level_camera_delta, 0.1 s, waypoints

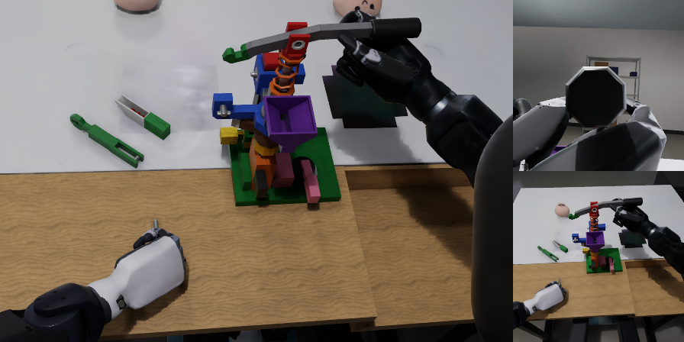R 169 496 532, -89 -42 -16, -15 -6 99, 9, tips -3 100 166, -3 130 182, -16 93 120, -33 96 122, -55 97 120. L -39 837 384, -16 65 75, 98 0 21, 18, tips 0 112 158, 0 155 167, 8 104 106, 27 105 107, 46 109 110. Camera 849, 11 83 54, 99 -13 0

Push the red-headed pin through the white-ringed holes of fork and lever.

R499501501500500500491t500499500i500500500 L500488501500500500482
